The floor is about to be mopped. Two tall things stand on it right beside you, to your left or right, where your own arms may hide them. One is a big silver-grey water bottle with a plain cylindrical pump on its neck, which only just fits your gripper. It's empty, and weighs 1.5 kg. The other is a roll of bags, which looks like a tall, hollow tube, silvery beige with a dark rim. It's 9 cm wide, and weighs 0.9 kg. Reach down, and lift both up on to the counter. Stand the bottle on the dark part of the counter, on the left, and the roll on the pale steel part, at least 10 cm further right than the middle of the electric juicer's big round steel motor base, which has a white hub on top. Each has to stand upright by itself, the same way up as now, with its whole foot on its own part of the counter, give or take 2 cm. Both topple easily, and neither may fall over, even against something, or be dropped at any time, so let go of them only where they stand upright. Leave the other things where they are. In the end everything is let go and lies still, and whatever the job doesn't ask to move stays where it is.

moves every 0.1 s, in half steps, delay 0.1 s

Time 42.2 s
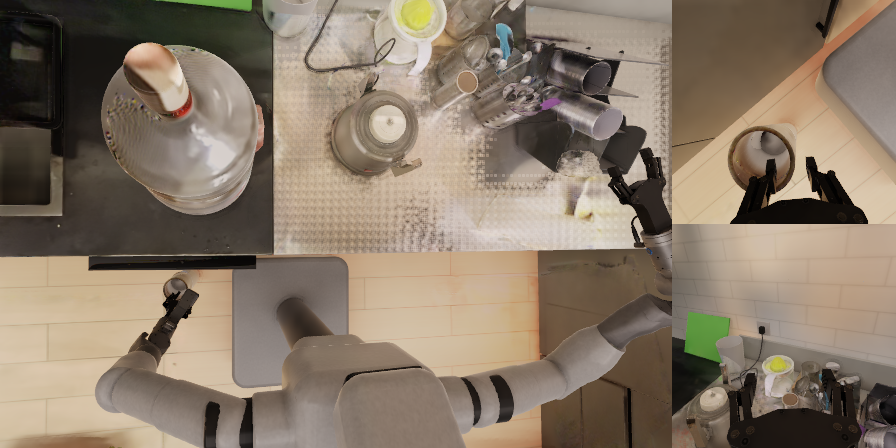C578 R669660288453500588588499547073e671707172 L451874198518589542583509445033e443734173

L504524504
L504518502
L502518502498500502500
L504518504
L504516504
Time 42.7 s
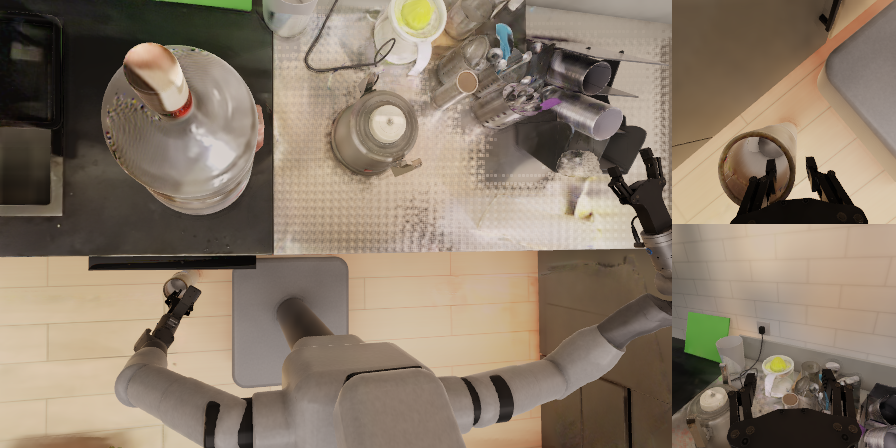C578 R669660288453500588588499547073e671707172 L451880199517590541583509445033e449739173

L504512504498500500500
L504512502
L502514504
L504508504
L502502500
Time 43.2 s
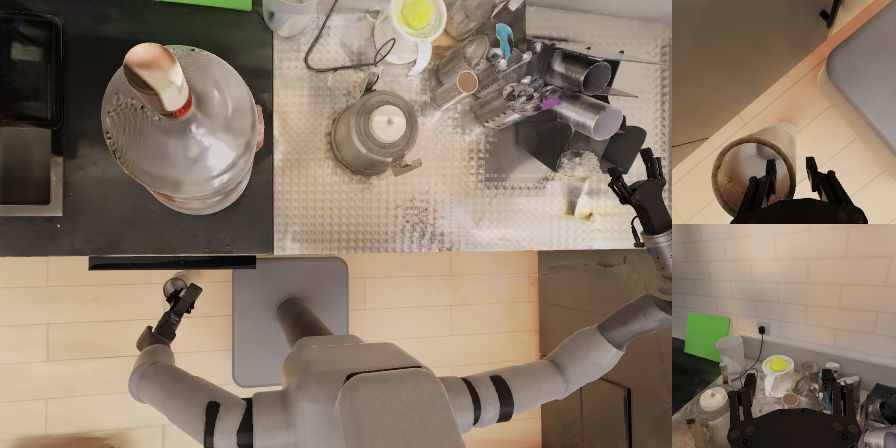C578 R669660288453500588588499547073e671707172 L452882199517590540583509445033e454742173

L500500500
hold
hold
hold
L502500500498500502467
L502500500498500502467
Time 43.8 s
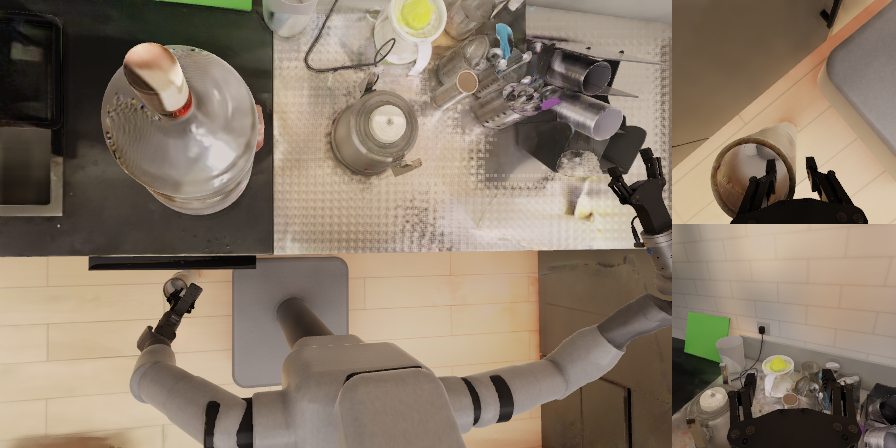C578 R669660288453500588588499547073e671707172 L451882199516591539583509445021e454743173

L502500502500500500479
L500500506502500500488
L498500504500500500489
L498500500500500500489
hold
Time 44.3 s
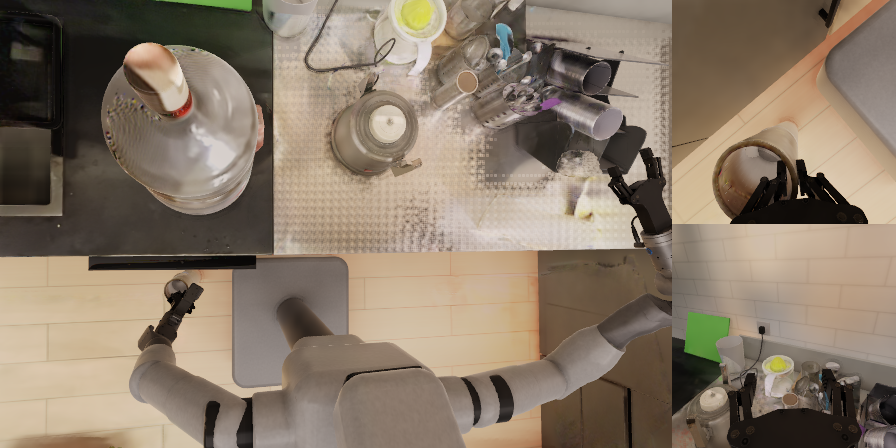C578 R669660288453500588588499547073e671707172 L452883199517591539583509445011e454742173

hold
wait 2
L500494498502516502490
L500488496502532502490
L496484496502538504490
L494484498502538504490
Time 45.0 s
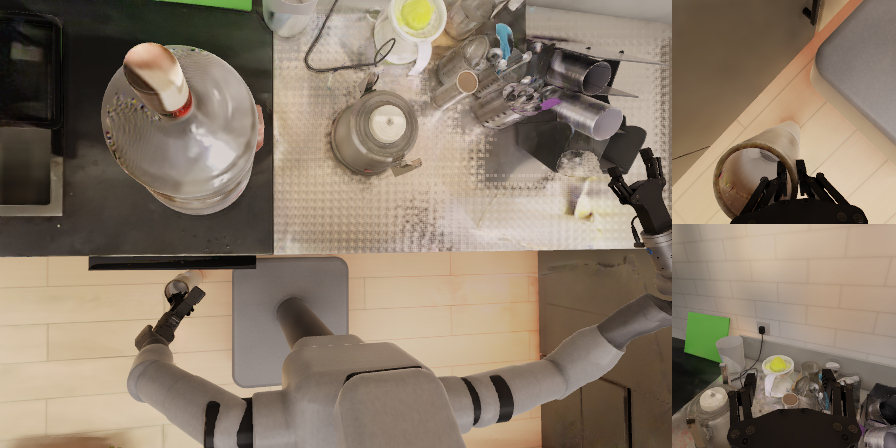C578 R669660288453500588588499547073e671707172 L452881198522590537572510431011e452741174

L496484494500538504490
L496482494500538504490
L494480492500538502490
L495480490500538502490
L495478488500538500490
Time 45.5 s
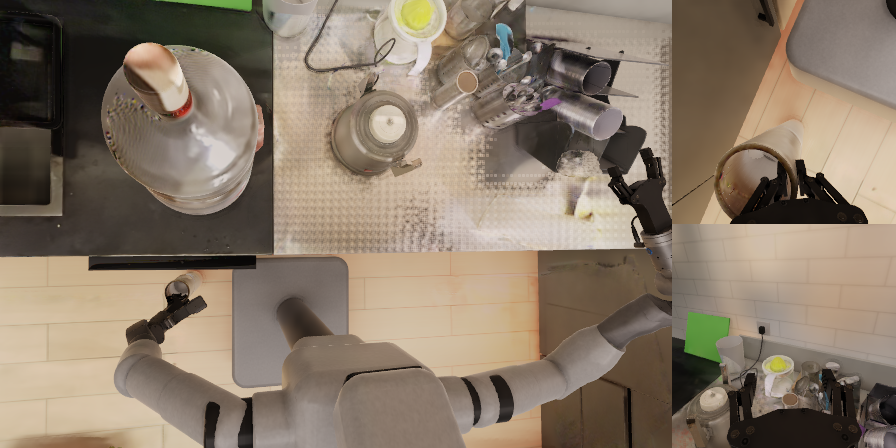C578 R669660288453500588588499547073e671707172 L452877195530591528547512412011e447737178

L493476488500538500490
L491474488500538500490
L491472488500536500490
L491466488500536500490
L491464488498538498490
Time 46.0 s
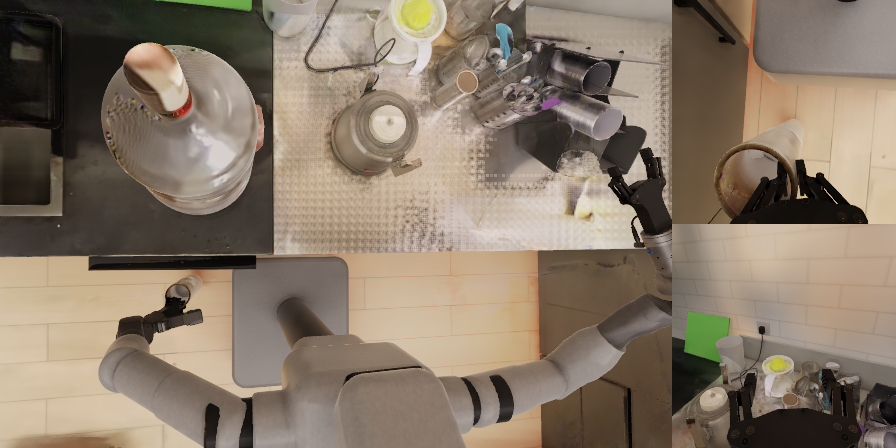C578 R669660288453500588588499547073e671707172 L451870191538591514511511401011e441730183

L489462489498538498490e468462510
L489458489498536498490e468460506
L489454491500534496490
L490450493500536496490
L491446490498536496490
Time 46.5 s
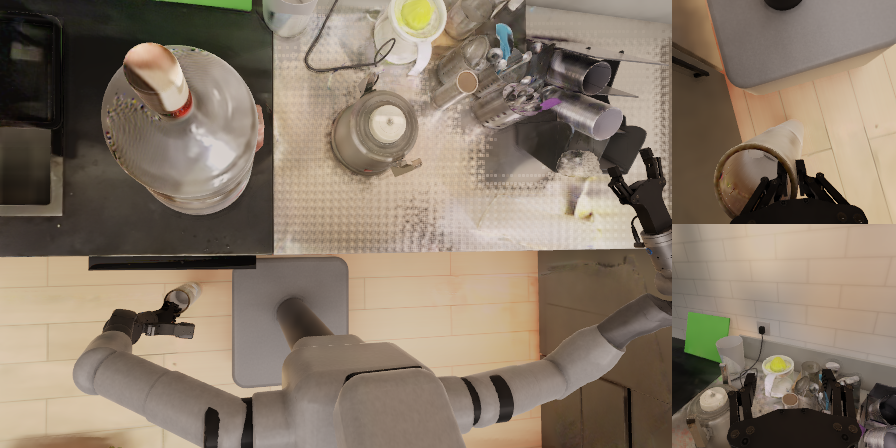C578 R669660288453500588588499547073e671707172 L448860187543590498477509403011e433720186

L491442486496536496490
L494456492498526496490
L498470498500516496490
L502486500500508498490
L502494498
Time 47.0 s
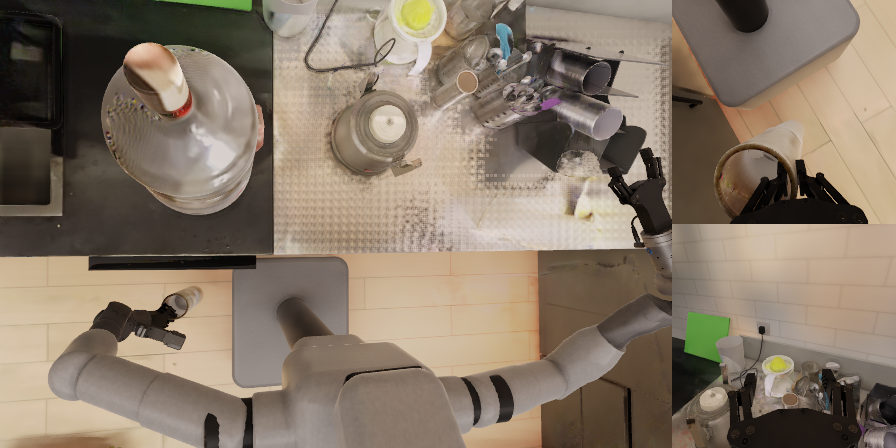C578 R669660288453500588588499547073e671707172 L447851185543589488458509410011e429712188

L500498496
L500498496
L500498496
hold
hold
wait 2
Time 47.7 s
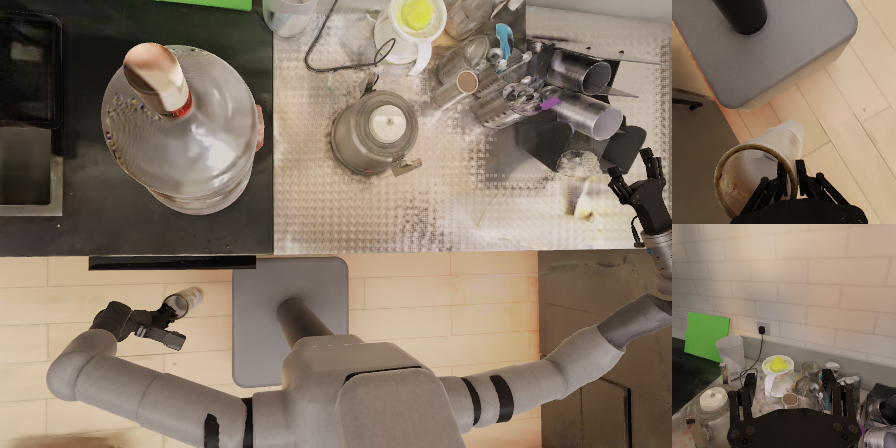C578 R669660288453500588588499547073e671707172 L447851184544589488458508410011e428710188

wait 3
L506484494500514498490
L511468487500530496490
L517454485500536494490
L519450487500536494490
L519444489500534494490
L521442489498534492490
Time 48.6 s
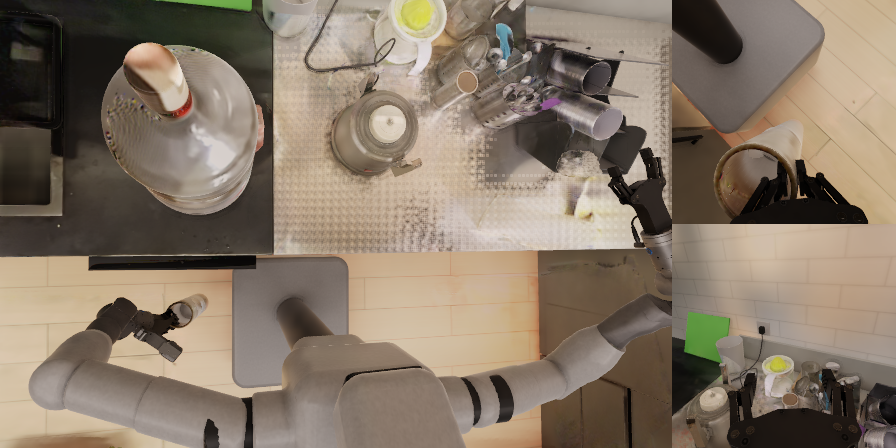C578 R669660288453500588588499547073e671707172 L449840179540587473432509427011e425702186

L523438489496536492490
L526438491496536494490
L526436499498536494490
L526436505498536494490
L529434513498536494490
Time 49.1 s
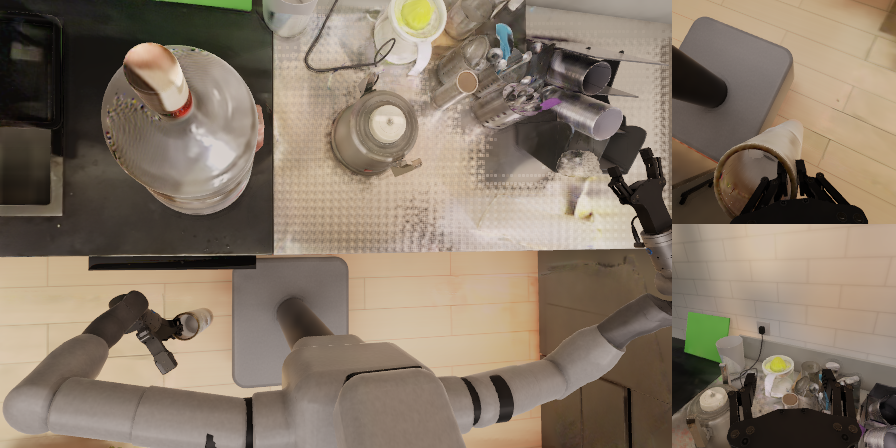C578 R669660288453500588588499547073e671707172 L453824176531584456412509454011e422692182

L527436517498536496490
L525436523498538496490
L525438527498538496490
L534438530500538496490
L540438534502538496490
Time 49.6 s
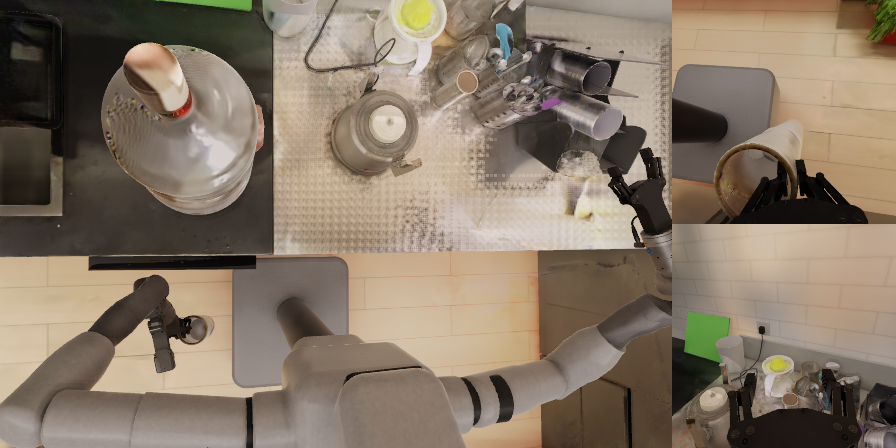C578 R669660288453500588588499547073e671707172 L457810179517582446402509483011e421688180

L552440533504534496490
L562446533504530494490
L568456533502524494490
L570464530502522494490
L566470531502520494490e512518541
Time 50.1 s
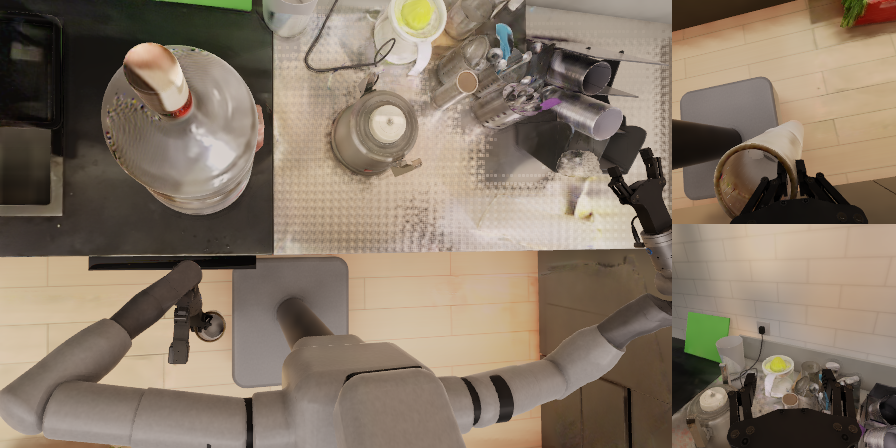C578 R669660288453500588588499547073e671707172 L471796187503583444401511511011e422689187

L566474535504518494490e514518547
L568478535504516494490
L568478535504518494490
L566480537506518494490
L566482541508516496490
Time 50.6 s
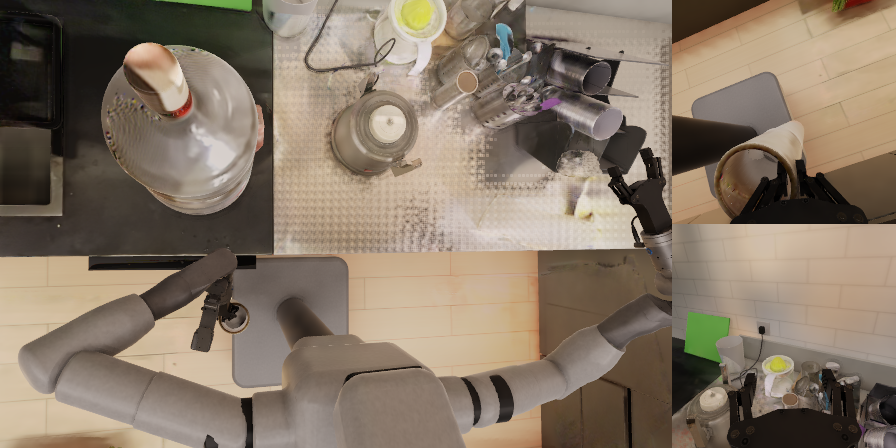C578 R669660288453500588588499547073e671707172 L485791195498584446404514525011e427691199

L566482541506514496490e542486582
L568482537506514496490e549478586
L568482537506514496490
L564484535506512496490
L570484530506510496490
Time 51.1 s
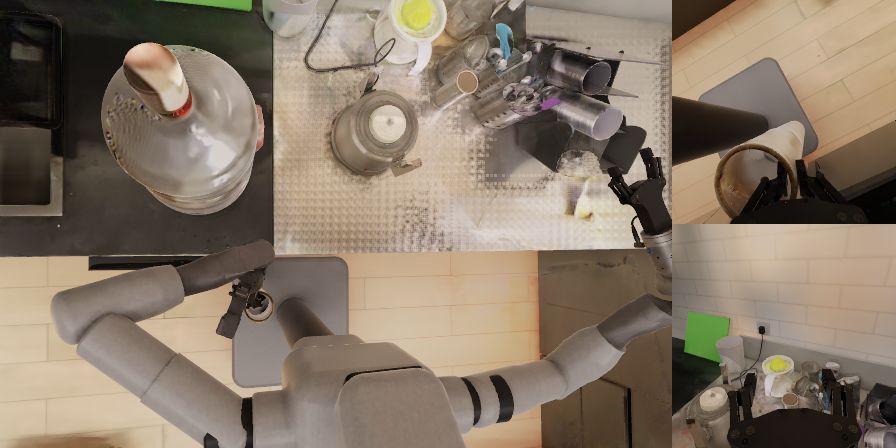C578 R669660288453500588588499547073e671707172 L502787204495587451409516538011e439689218

L574486530506508498490e566476569
L574486528506506498490e572468568
L571486526
L571488522
L575488518502500498490
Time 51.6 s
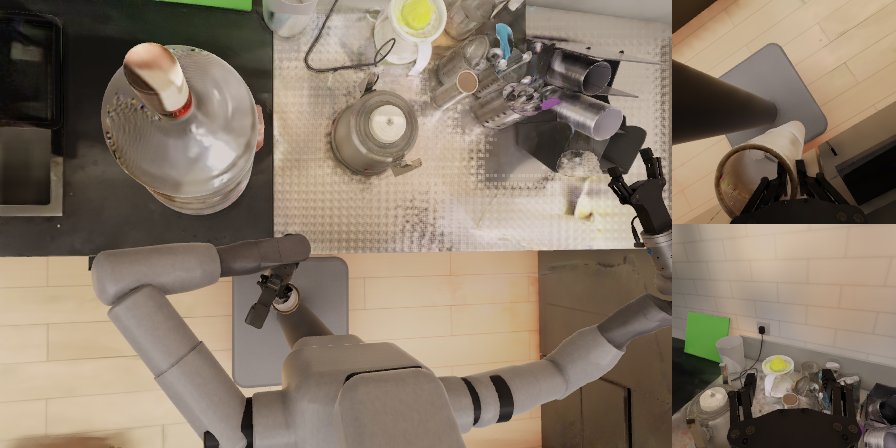C578 R669660288453500588588499547073e671707172 L519784210493589454411515543011e454686232

L577488516502498496490e568478539
L579490516500494498490e572476536
L577490514500492500490
L575492512498488500490
L581490510496486500490
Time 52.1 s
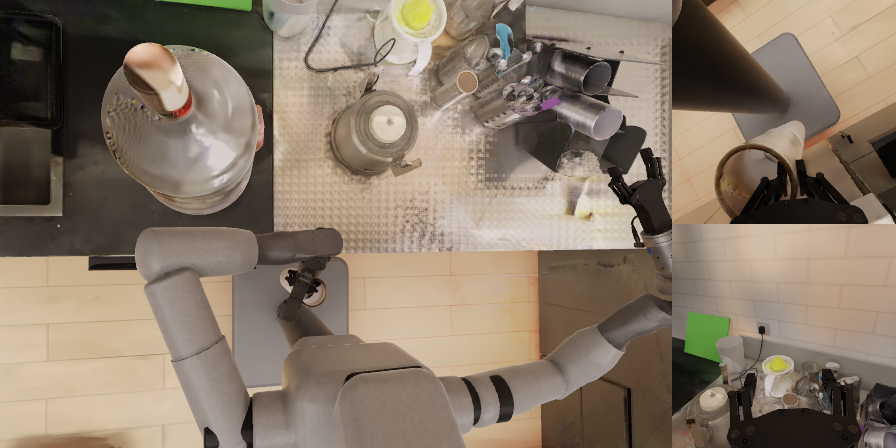C578 R669660288453500588588499547073e671707172 L535782214496589454409515538011e468683239

L580492506496486500490e565492519
L580490502496484498490e563490515
L580488504494480500490
L578488504492480500490
L582486502492480500490
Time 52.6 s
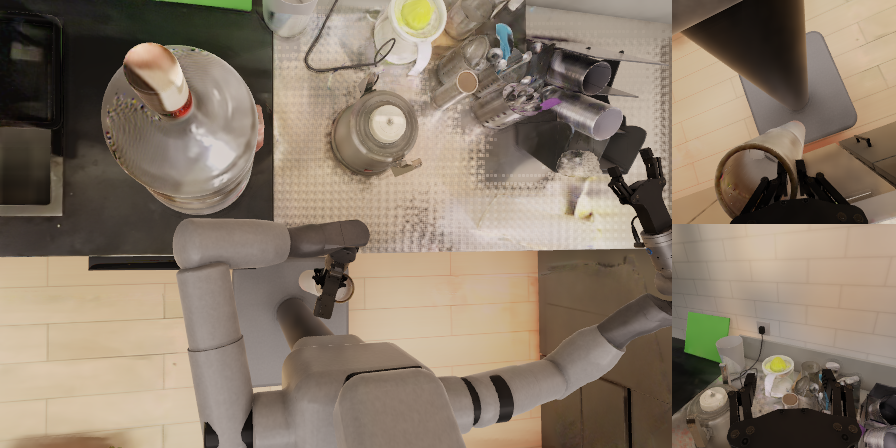C578 R669660288453500588588499547073e671707172 L555780215502586449404515522011e483683243

L582482498490476501490
L580482496490478501490
L580478494490476499490
L580472492490476499490
L580468490488476499490
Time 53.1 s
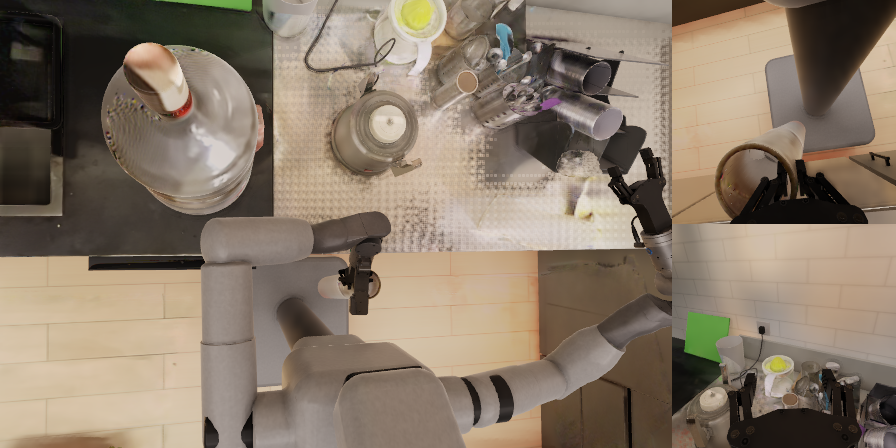C578 R669660288453500588588499547073e671707172 L573776215512582444401514500011e492686244

L577462488488476501490
L573458486488476501490
L571436482488476499490
L573420480488474499490
L563396483492476496490
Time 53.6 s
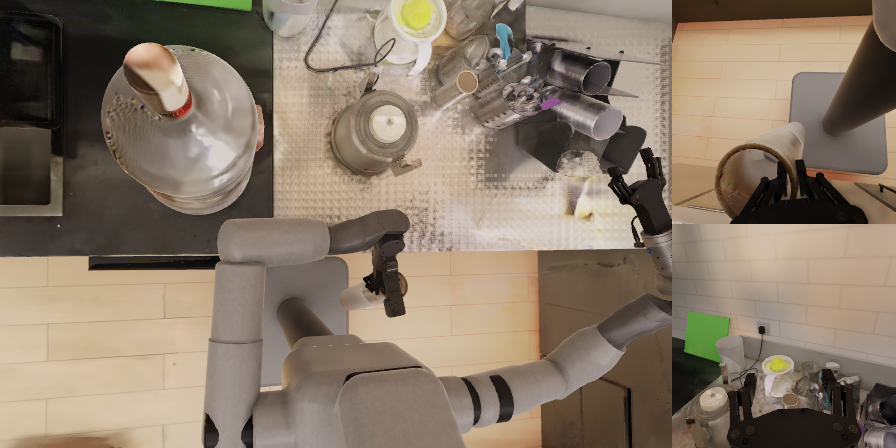C578 R669660288453500588588499547073e671707172 L587767212522577441403511479011e498686243

L551384485496480496490
L540374492500482496490e486458501
L534372496502482496490e484456499
L528368497502484494490
L526368497502486494490
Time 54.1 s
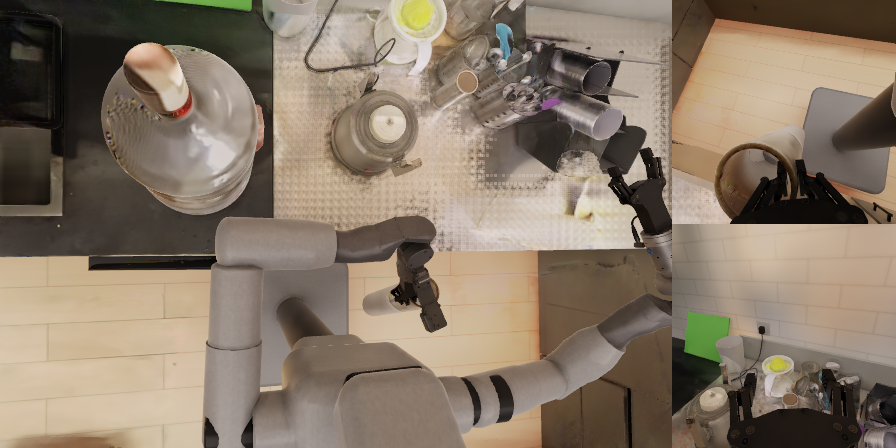C578 R669660288453500588588499547073e671707172 L597740210533576444408511462011e496676243

L522368495502486496490
L520368493500486496490
L518368491500486496490
L516368491500484496490
L512368491502482496490
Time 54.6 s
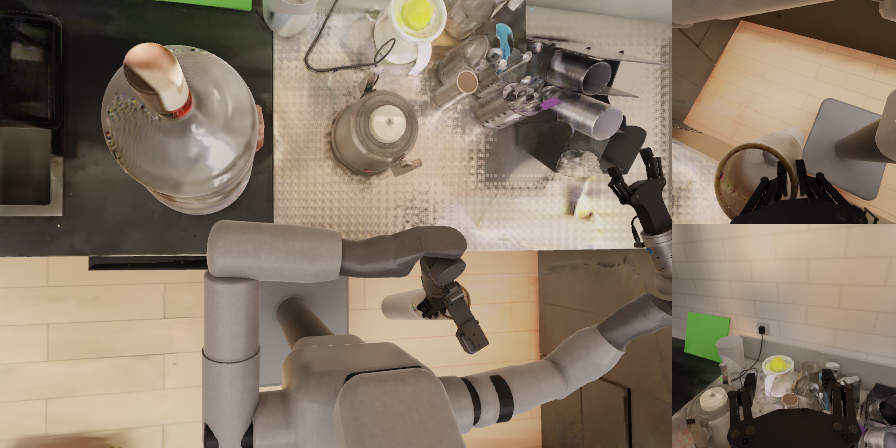C578 R669660288453500588588499547073e671707172 L601707208541576450415512449011e494660241

L510366493502480496490
L508368502502476496490
L507368510502472494490
L507382528502468494490e480436467
L508394542504466494490e482440465
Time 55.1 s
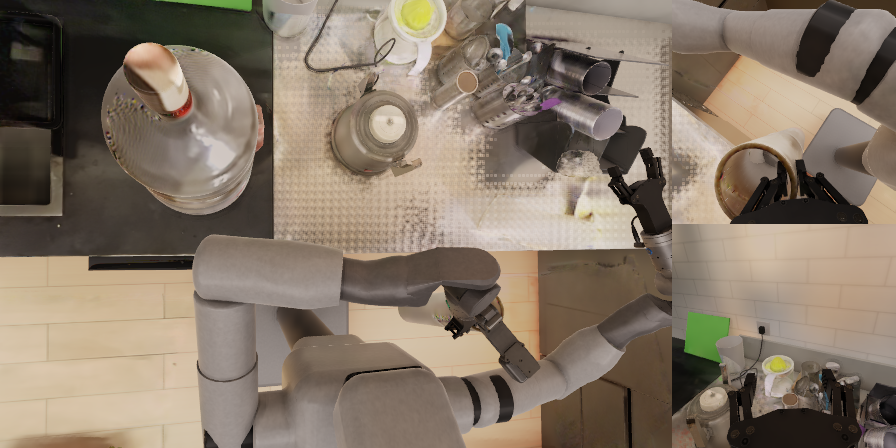C578 R669660288453500588588499547073e671707172 L602677209551576461428513432011e491647235

L509420558504466496490
L511436565504466496490
L516458569500470496490
L516476573500474496490
L516488575500476498490
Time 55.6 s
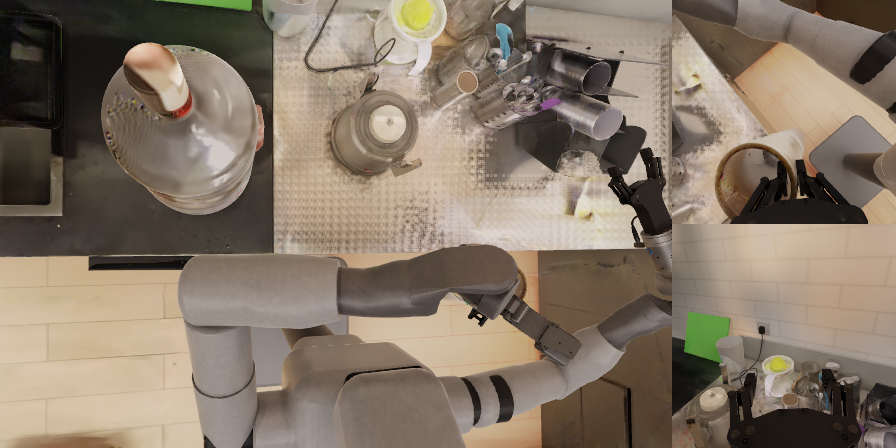C578 R669660288453500588588499547073e671707172 L604666223560577476447515416011e490639230

L520496571500478500490e512488491
L521498561500480500490e516486491
L519500553500482500490
L514498545500484498490
L512496529500490498490
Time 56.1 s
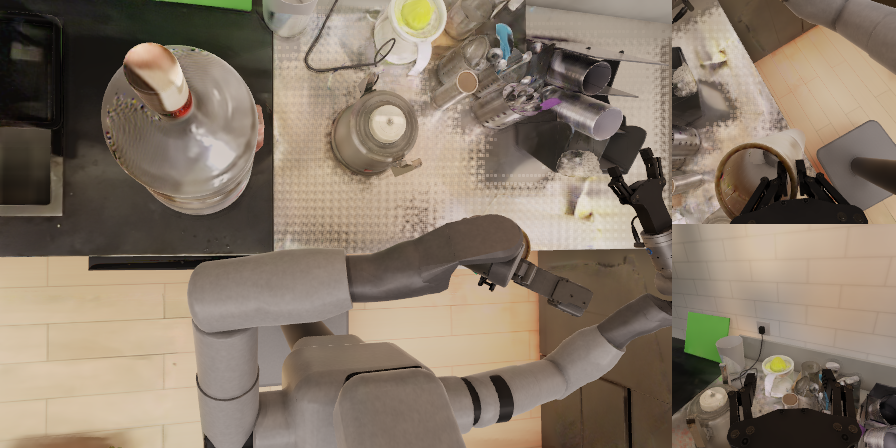C578 R669660288453500588588499547073e671707172 L608668239562577488464515408011e493638229

L511496521498492498490e510488491
L511496519498492500490e509486489
L509494522502492500490
L509492522502492500490
L509492518500494498490
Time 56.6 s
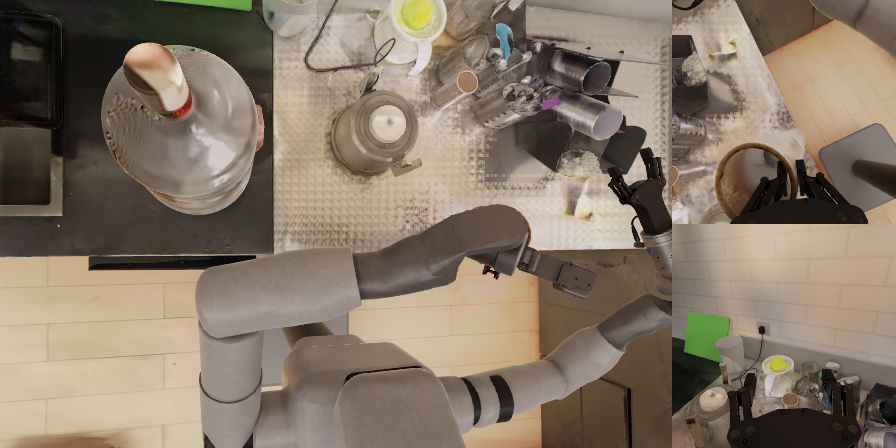C578 R669660288453500588588499547073e671707172 L609669244562578491468514406011e495636228

L509494516500494498490
L507492514500494498490e503488490
L507494512e503484488
L505490510502496498490
L505490510
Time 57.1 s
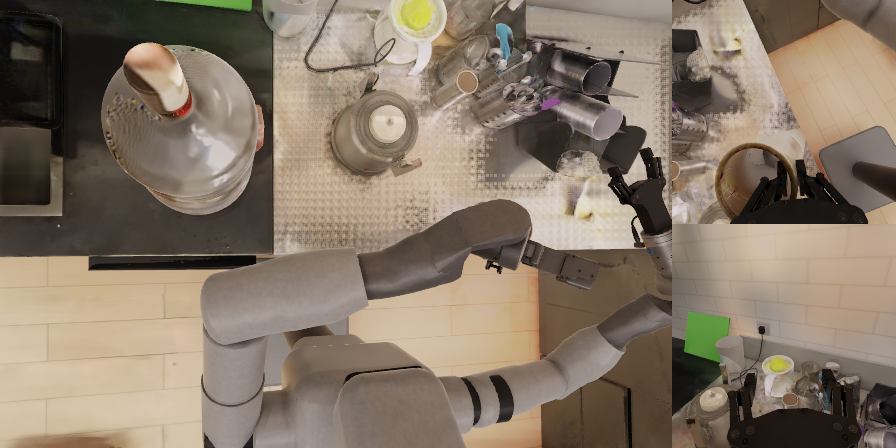C578 R669660288453500588588499547073e671707172 L611669246562578493472514405011e497635227

L504490504
L502490502
L502490502
L502490502
L502492502
L502494500
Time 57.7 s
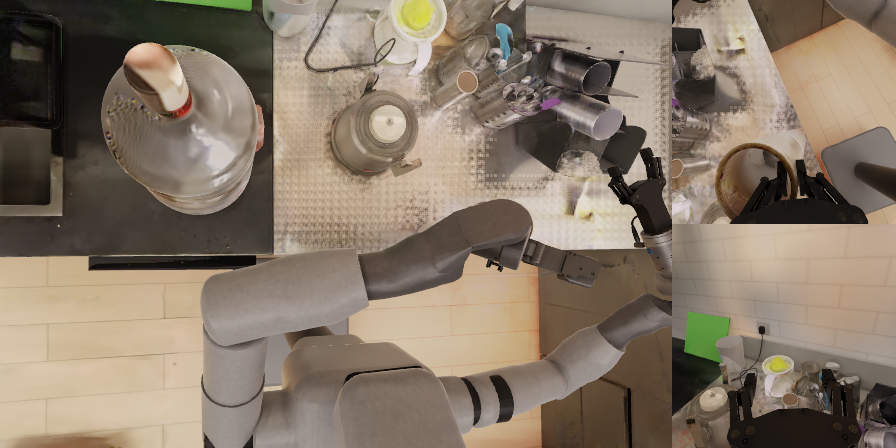C578 R669660288453500588588499547073e671707172 L611669247562578494473515405011e497635227

L502496500
hold
hold
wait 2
L500502500502500504490
L500504500502500506490
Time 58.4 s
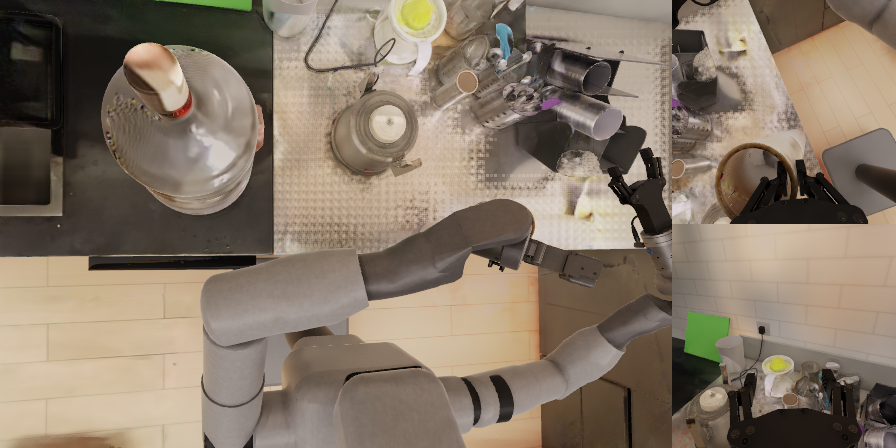C578 R669660288453500588588499547073e671707172 L611668247563578494473515405011e497634227

L498506502503498510490
L498508502503498512490
L498508502503498510490
L498508504502498508490
L498510504502498506490e511484483
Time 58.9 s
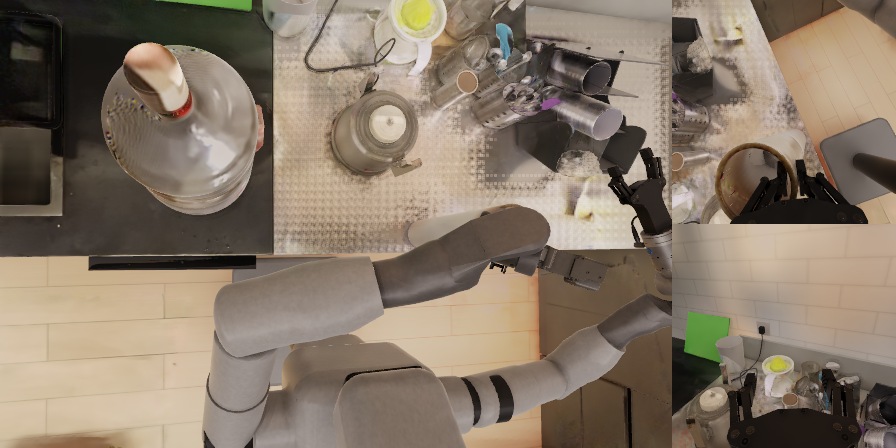C578 R669660288453500588588499547073e671707172 L611669247557582496473514405011e501632224

L500512504502498506490e509486484
L498514504
L496516504
L496516502
L498516502
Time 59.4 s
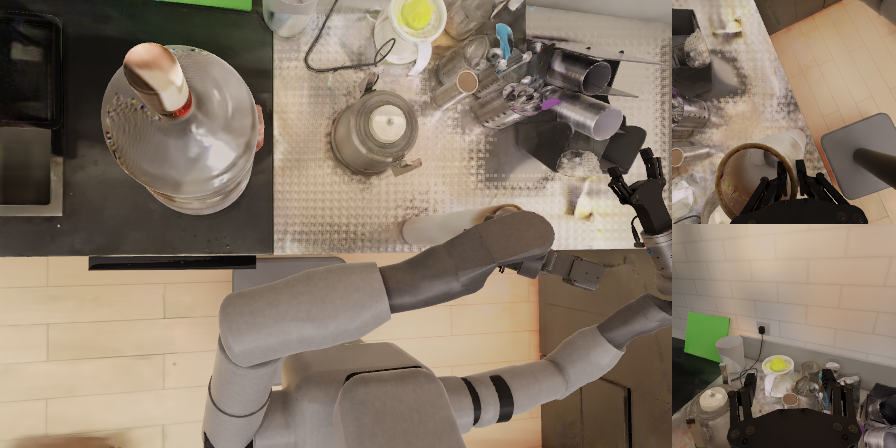C578 R669660288453500588588499547073e671707172 L611672247555584498473515405011e502631223

L498516502
L498516502
L498514502
L498516500
L498516500
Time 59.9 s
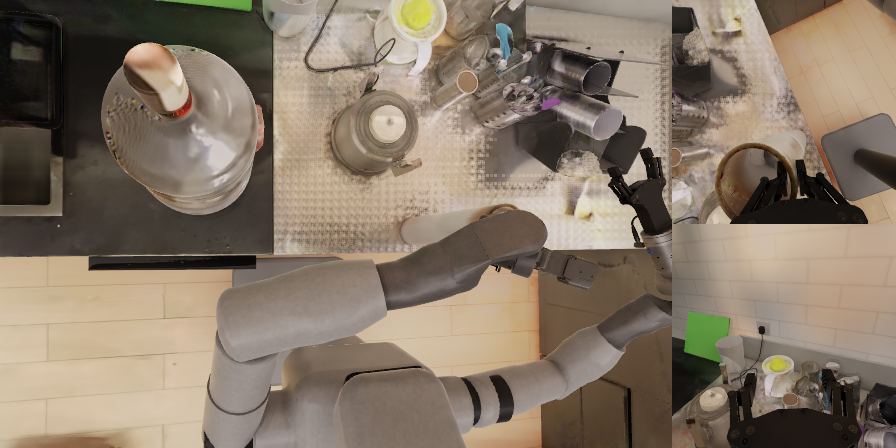C578 R669660288453500588588499547073e671707172 L611674247555583498473515405011e501631223

L498514500e500496496
L498514500e502494494
L496514502
L496514502
L496514502
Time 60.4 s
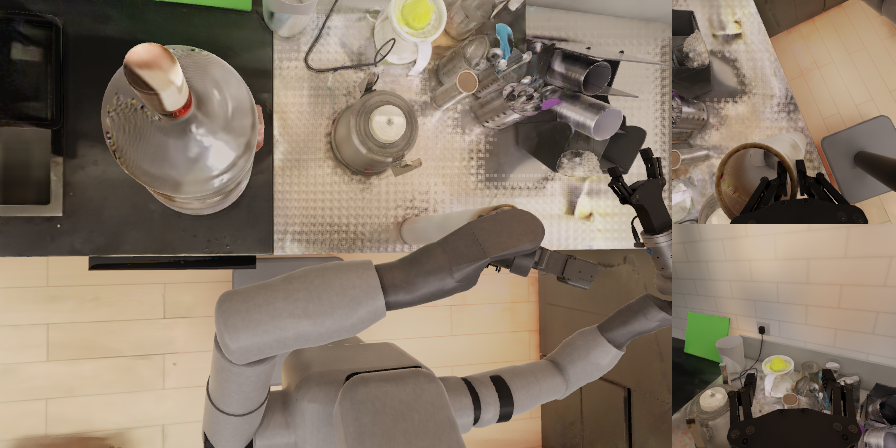C578 R669660288453500588588499547073e671707172 L611674247556583497473515405011e501631223

L496514502
L496514502
L500500500500500500490
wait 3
L506504500
L512504497498500496490
L518504495498502494490
L520504493496502494490
L514504493
L512506493498502496490
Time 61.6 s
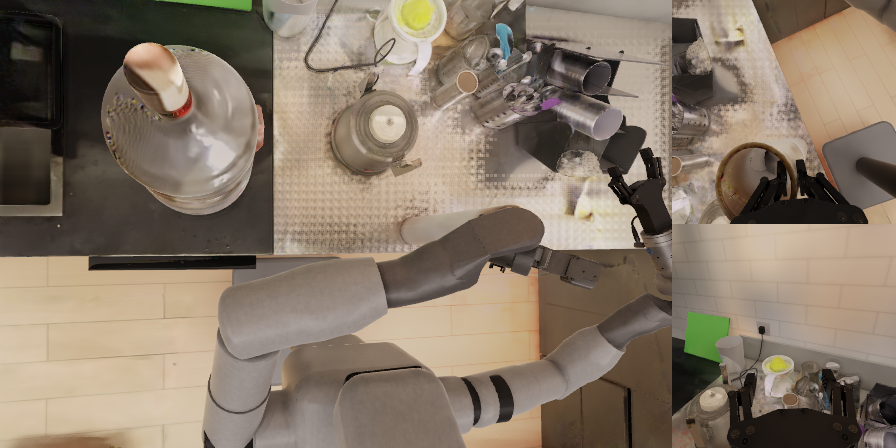C578 R669660288453500588588499547073e671707172 L615674246559581496473515405011e502632224

L514506495
L516506493498502496490
L512506495
L510506495498500496490
L514506495496500496490
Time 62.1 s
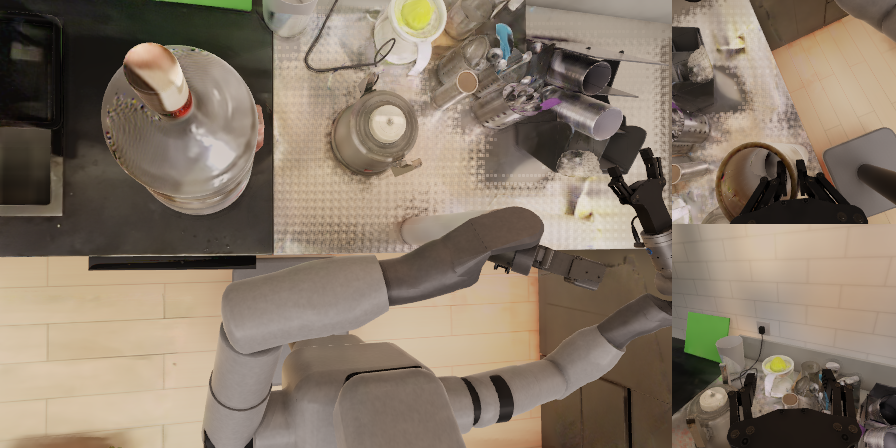C578 R669660288453500588588499547073e671707172 L618674246562579496474516405012e503633225

L508506494
L504506494
L502506496
L502506496
L502506496
L500506496
L500506496
L500506496
L500506496500502500532
L500506496500502500532
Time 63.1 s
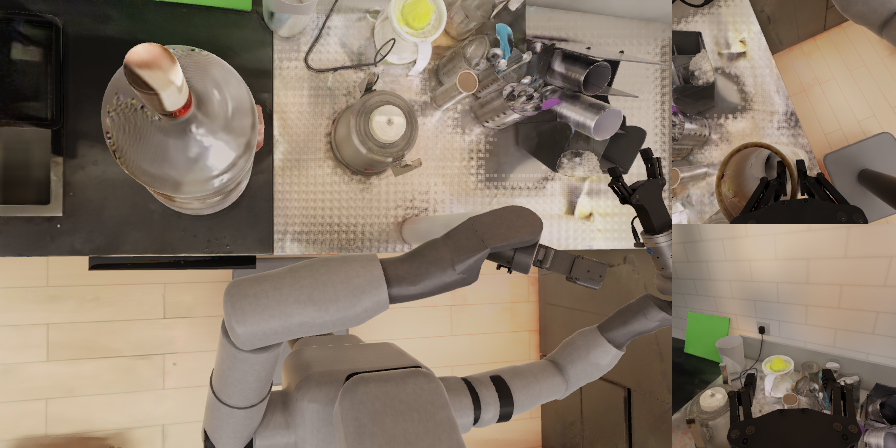C578 R669660288453500588588499547073e671707172 L619674246563578495474515405016e503634226

L500506496498500502527
L500500500498500502508
hold
hold
hold
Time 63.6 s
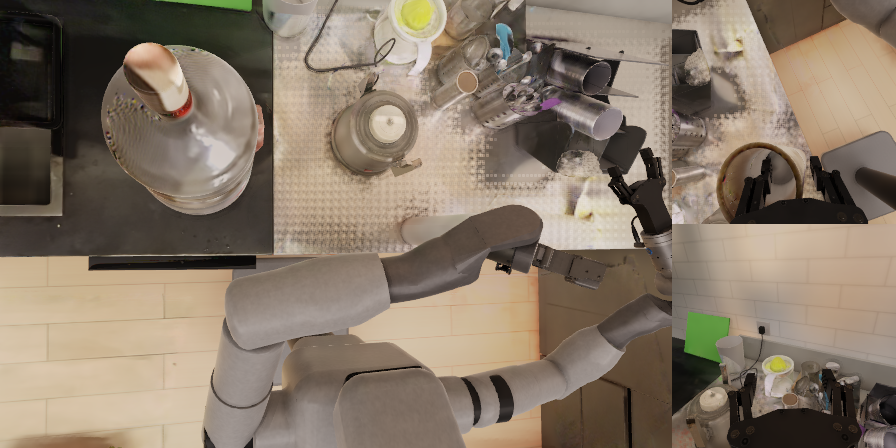C578 R669660288453500588588499547073e671707172 L619674245562578494473514405042e502634226

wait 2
L496480500498500494500
L490458503495502490500
L474432507489504481500
L463422512483504473500
L449428517478502469500
L447440515478502471500
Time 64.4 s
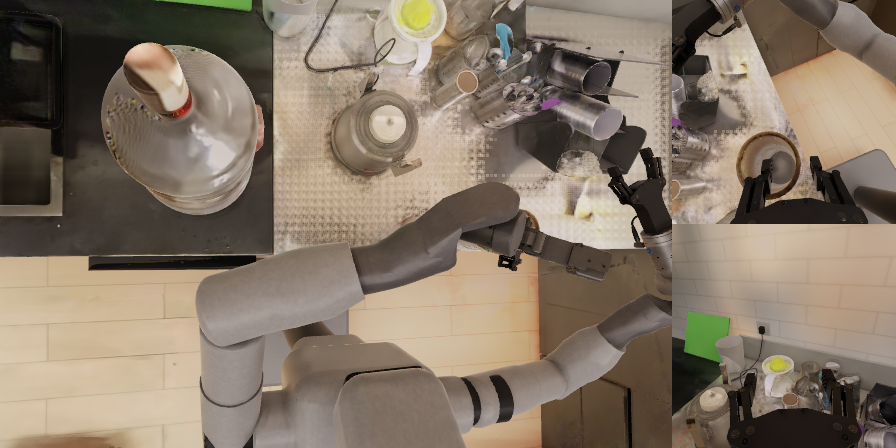C578 R669660288453500588588499547073e671707172 L613661247573567486473510404042e494635227

L460462510485502481500
L476480505491500488500e471526516
L490494499496500496500e489518511
L496498500
hold
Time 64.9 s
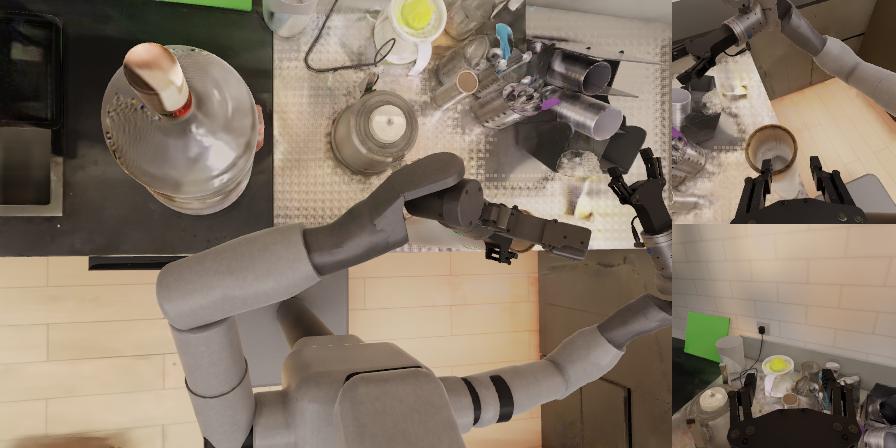C578 R669660288453500588588499547073e671707172 L606654249580556481473505404042e484641231

hold
hold
hold
hold
hold
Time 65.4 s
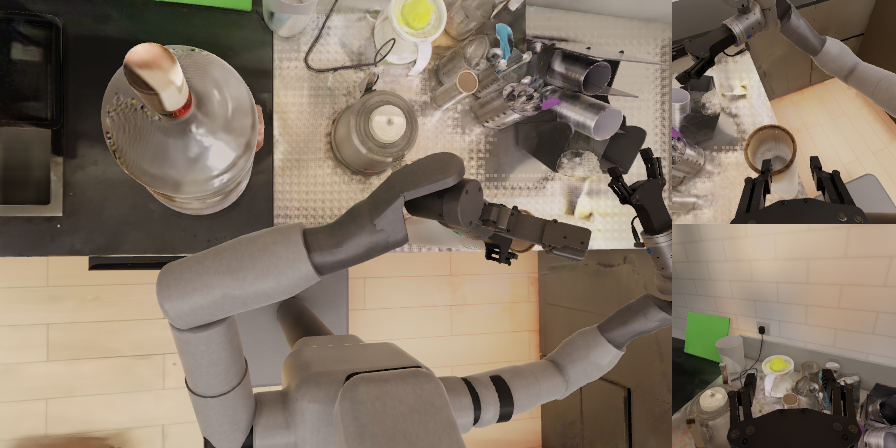C578 R669660288453500588588499547073e671707172 L606654249580556480473504404042e484641231

hold
hold
hold
hold
hold
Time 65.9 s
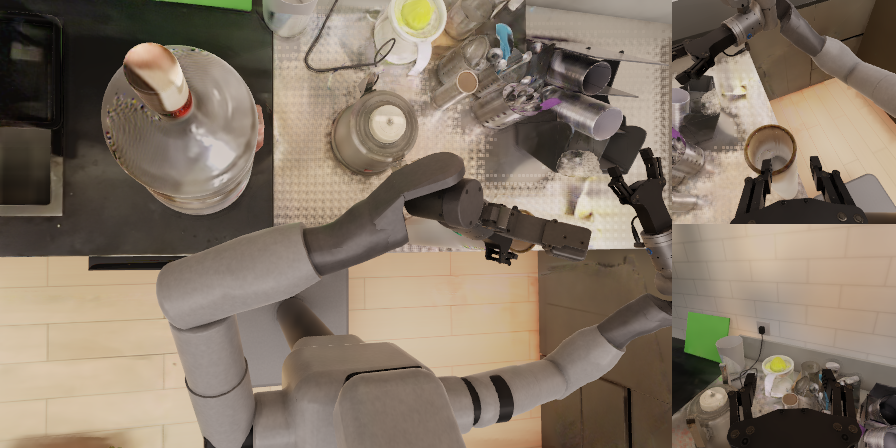C578 R669660288453500588588499547073e671707172 L606654249580556480473504404042e484641231

hold
hold
hold
hold
hold
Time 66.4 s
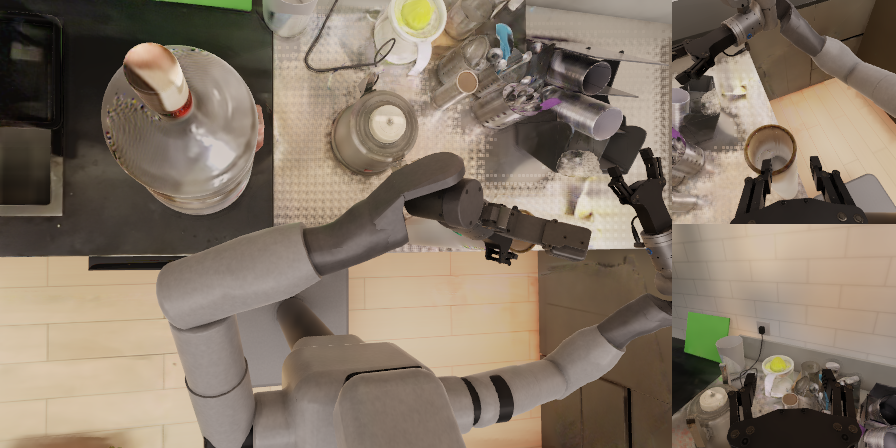C578 R669660288453500588588499547073e671707172 L606654249580556480473504404042e484641231

done
